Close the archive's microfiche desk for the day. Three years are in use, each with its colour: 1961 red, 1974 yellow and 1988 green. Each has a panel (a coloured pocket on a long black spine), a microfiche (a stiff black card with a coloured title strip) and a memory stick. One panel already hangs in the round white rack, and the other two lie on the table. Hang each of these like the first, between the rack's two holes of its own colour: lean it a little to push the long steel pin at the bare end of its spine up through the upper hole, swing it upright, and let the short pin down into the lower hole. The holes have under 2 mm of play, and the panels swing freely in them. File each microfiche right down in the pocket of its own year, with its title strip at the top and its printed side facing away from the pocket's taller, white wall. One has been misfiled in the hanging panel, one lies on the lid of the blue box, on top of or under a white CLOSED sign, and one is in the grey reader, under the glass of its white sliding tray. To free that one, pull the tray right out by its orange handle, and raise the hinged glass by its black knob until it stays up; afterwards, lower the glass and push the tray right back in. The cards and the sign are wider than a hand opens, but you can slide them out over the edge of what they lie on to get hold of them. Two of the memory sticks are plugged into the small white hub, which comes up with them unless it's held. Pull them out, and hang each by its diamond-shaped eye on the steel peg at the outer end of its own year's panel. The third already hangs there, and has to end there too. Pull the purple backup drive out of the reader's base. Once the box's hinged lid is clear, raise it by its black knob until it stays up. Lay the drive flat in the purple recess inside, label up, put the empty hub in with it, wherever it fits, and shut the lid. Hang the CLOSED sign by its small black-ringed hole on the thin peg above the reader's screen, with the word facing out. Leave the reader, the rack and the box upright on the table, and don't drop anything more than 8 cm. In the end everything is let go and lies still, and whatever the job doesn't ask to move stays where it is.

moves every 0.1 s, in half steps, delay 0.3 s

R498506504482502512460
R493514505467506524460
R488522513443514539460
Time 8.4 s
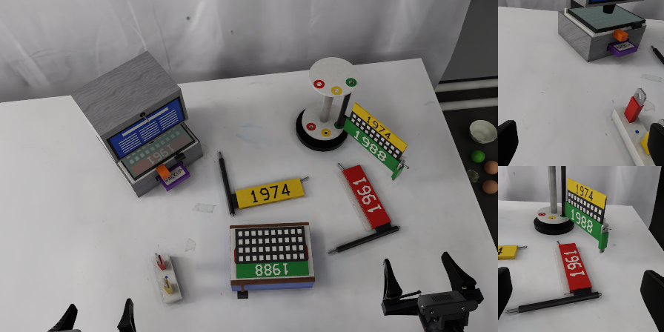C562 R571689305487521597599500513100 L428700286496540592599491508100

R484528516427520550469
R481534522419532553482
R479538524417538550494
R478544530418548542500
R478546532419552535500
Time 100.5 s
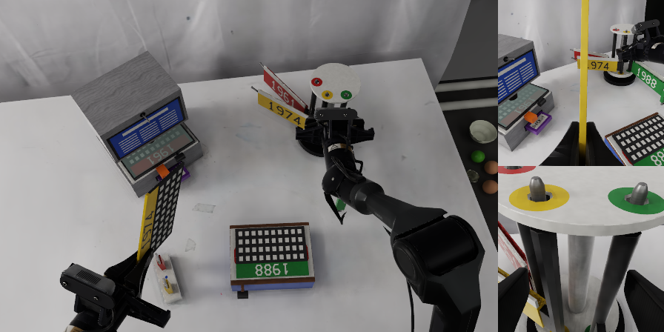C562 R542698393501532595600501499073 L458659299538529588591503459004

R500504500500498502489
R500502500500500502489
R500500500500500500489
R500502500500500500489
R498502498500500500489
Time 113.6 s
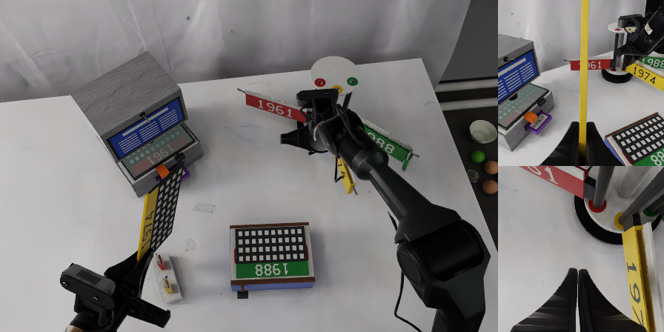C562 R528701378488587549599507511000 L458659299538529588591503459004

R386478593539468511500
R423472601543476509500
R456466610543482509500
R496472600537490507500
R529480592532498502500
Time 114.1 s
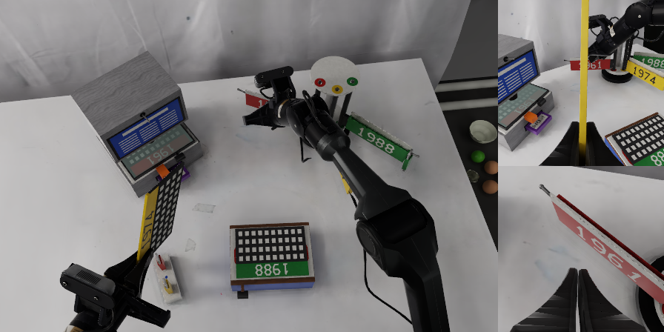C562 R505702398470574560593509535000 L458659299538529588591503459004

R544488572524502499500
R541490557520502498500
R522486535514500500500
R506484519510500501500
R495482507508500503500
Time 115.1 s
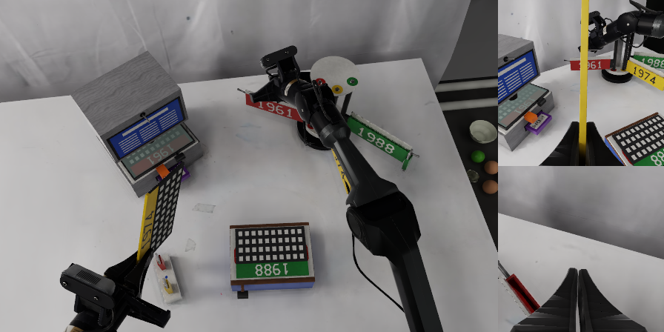C562 R509701419466558574591501542000 L458659299538529588591503459004

R496494500
R498496498
R500496498
hold
hold
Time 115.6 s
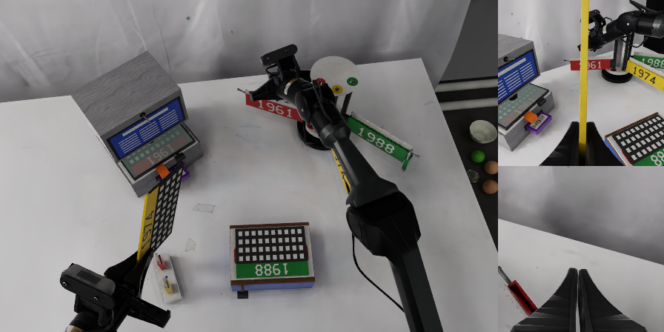C562 R508700420465556575591501542000 L458659299538529588591503459004

hold
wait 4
R500514500
R498530500
R498538502
R498540502
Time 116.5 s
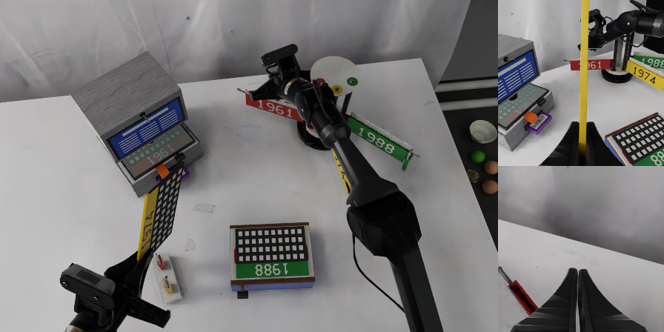C562 R509699420465556575591501541000 L458659299538529588591503459004

R498528502
R498520500
R493516489
R489514478
R480512465492500497500
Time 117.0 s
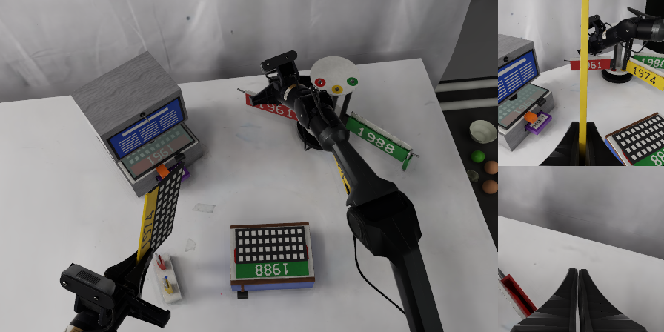C562 R509704420465556576591501541000 L458659299538529588591503459004

R473502456489500495500
R474504447485502494500
R477510439483504492500
R486516436481504492500
R492520435481506492500
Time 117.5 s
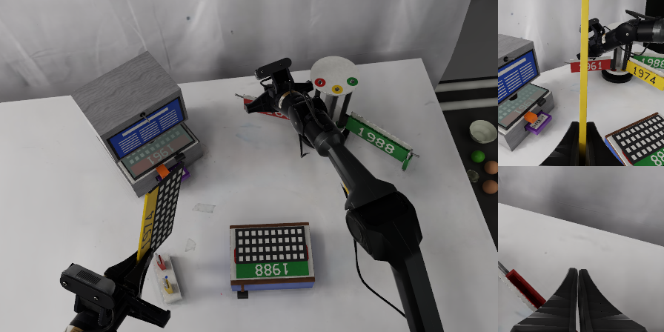C562 R505705414466559573591501541000 L458659299538529588591503459004

R500522434481506492500
R506522432481506492500
R512522433481506492500
R514524433479508491500
R520524434479510491500
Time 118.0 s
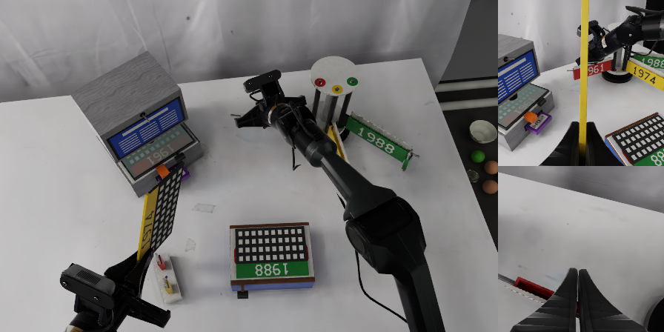C562 R502706402470567568592501539000 L458659299538529588591503459004

R526524435479510491500
R532522437481510492500
R536520440481510492500
R541518445481512494500
R545516447481512494500
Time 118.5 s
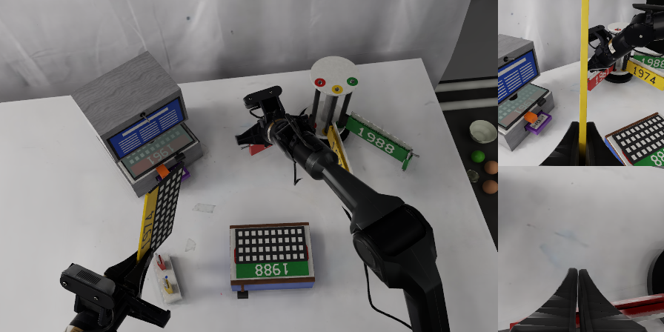C562 R504708389476575561594502534000 L458659299538529588591503459004

R550516452483514494500
R554516454483514494500
R559516461483516494500
R563516465483516494500
R557514475485516494500
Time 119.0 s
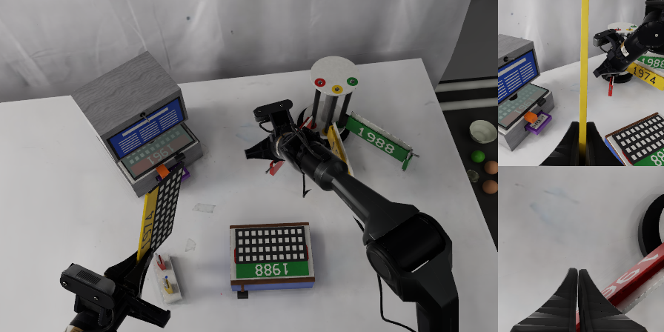C562 R511709378482582555596502527000 L458659299538529588591503459004

R551514480486514496500
R544512483486512496500
R544512483488512497500
R542512483488512497500
R538514484488512499500
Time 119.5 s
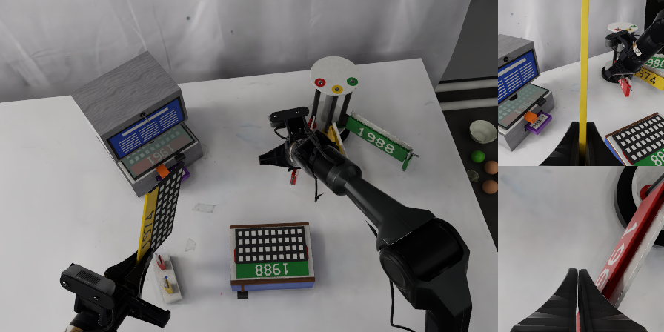C562 R520710373489586550598502520000 L458659299538529588591503459004

R530512487490508499500
R521510490490506499500
R513510492492504499500
R511510493494504499500
R509508495494504499500
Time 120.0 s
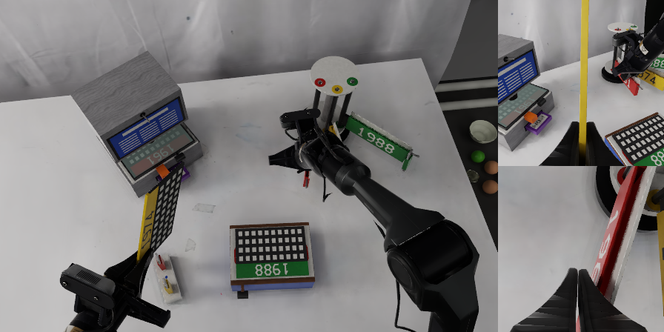C562 R525711371492588547599501515000 L458659299538529588591503459004

R509508495494504499500
R509508495
R506506499
R502504500
hold
